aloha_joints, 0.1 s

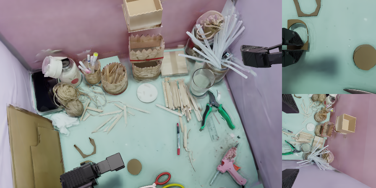R joints -25 -171 -3 -104 -170 63 5, 370 -227 625, 54 9 -83, 15 -99 -1, 108. L joints 20 2 -5 -127 -94 13 -100, 259 217 32, 3 0 -100, -99 -17 -3, 11. Camera 162 64 1104, 32 -8 -95, -24 -97 0
[0.357, 0.029, -0.084, -2.214, -1.648, 0.234, -1.748, 0.10, -0.436, -2.990, -0.059, -1.819, -2.964, 1.103, 0.089, 1.00]

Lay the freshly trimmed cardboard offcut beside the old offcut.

[0.332, 0.109, -0.138, -2.167, -1.613, 0.324, -1.745, 0.00, -0.436, -2.990, -0.059, -1.819, -2.964, 1.103, 0.089, 1.00]
